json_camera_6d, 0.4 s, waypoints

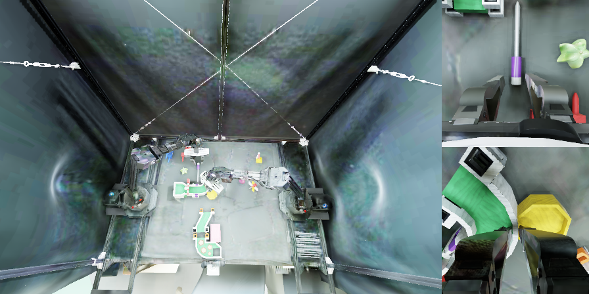R -76 260 1191, -18 57 80, 72 63 -29, 6. L -149 98 1274, 1 68 73, -100 4 -3, 30. Camera 1226, 2 -45 -90
{"right": {"position": [-0.076, 0.260, 1.191], "rotation": [0.667, -0.526, 0.528, 0.723, 0.627, -0.288], "gripper": 0.006}, "left": {"position": [-0.149, 0.098, 1.274], "rotation": [0.052, 0.731, -0.681, -0.999, 0.044, -0.029], "gripper": 0.030}}

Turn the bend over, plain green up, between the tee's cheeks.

{"right": {"position": [-0.076, 0.260, 1.191], "rotation": [0.667, -0.527, 0.527, 0.724, 0.627, -0.288], "gripper": 0.000}, "left": {"position": [-0.150, 0.116, 1.287], "rotation": [0.039, 0.721, -0.692, -0.999, 0.021, -0.035], "gripper": 0.030}}
